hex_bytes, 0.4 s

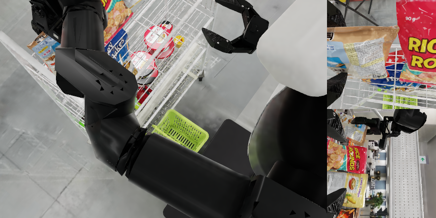R 107 755 515, -90 -14 41, 41 -4 91, 90. L -297 840 457, -26 96 4, 80 24 -55, 76. Camera 988, 0 95 31, 100 0 0

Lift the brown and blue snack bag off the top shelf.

7917DD7C28797708290007FA7F57347FA8068069B8
